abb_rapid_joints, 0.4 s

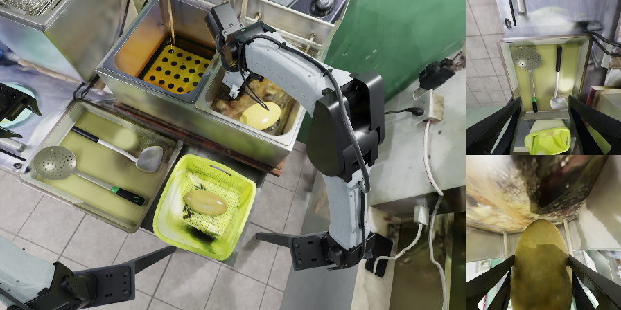R joints 25 133 113 -45 43 -117, 531 -184 288, 56 -50 -66, 72 69 8, 69. L joints 18 128 108 -69 -2 -39, 413 441 245, 0 3 -100, 84 -55 -1, 68. Camera 88 -12 801, 30 -11 -95, -14 -99 7
T_ROB_R: MoveAbsJ [24.8,133.1,112.6,-45.3,43.2,-117.1], vmax, fine, tool0;
T_ROB_R: g_MoveTo 69.1;
T_ROB_L: MoveAbsJ [18.1,128.2,108.4,-69.5,-1.5,-38.6], vmax, fine, tool0;
T_ROB_L: g_MoveTo 67.9;

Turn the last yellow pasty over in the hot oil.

T_ROB_R: MoveAbsJ [26.1,135.5,109.4,-45.7,46.2,-116.2], vmax, fine, tool0;
T_ROB_R: g_MoveTo 88.8;
T_ROB_L: g_MoveTo 68.7;
